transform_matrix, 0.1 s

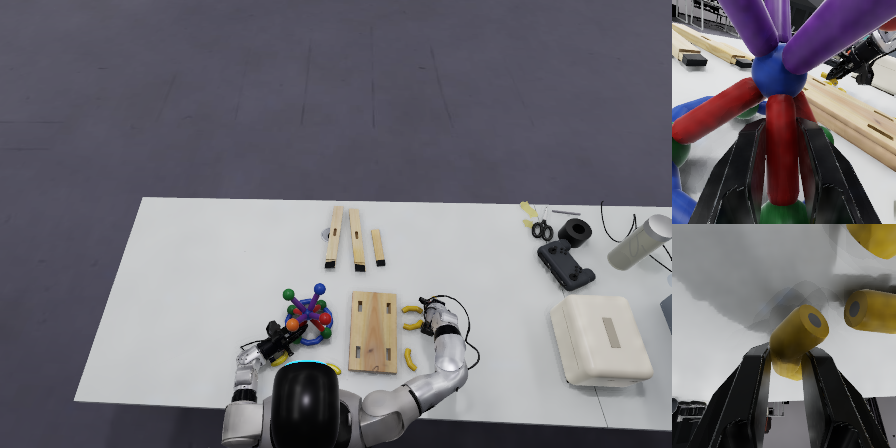R 341 -347 21, 47 -20 -86, 41 91 2, 16. L 279 44 52, 57 -82 0, -78 -54 33, 17. Camera -103 -45 1184, 54 -1 -84, -1 -100 0
right matrix: -0.779 0.413 0.473 0.341 0.362 0.911 -0.198 -0.347 -0.512 0.017 -0.859 0.021; gripper: 0.016
left matrix: 0.268 -0.778 0.569 0.279 0.188 -0.536 -0.823 0.044 0.945 0.328 0.002 0.052; gripper: 0.017

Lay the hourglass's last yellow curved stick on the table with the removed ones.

right matrix: -0.783 0.420 0.458 0.335 0.362 0.907 -0.213 -0.352 -0.505 -0.001 -0.863 0.017; gripper: 0.000
left matrix: 0.268 -0.777 0.569 0.279 0.187 -0.538 -0.822 0.044 0.945 0.327 0.001 0.052; gripper: 0.000
